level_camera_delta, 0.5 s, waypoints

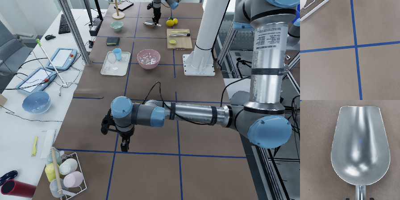R 60 955 1688, 0 100 0, 58 0 82, 34. L -116 785 312, -3 100 -1, 12 1 99, 88. Camera 1017, -1 82 58, 100 1 0

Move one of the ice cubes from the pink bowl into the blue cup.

R501460501500500500501
